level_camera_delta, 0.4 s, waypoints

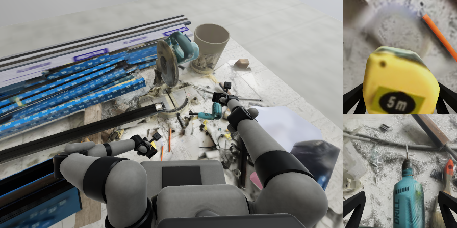R 383 783 575, 12 75 65, 98 0 -17, 89. L -111 892 226, 15 98 13, 69 0 -72, 75. Camera 946, 3 88 48, 100 -3 0

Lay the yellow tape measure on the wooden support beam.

R499511492497500501501 L462457503500499500460
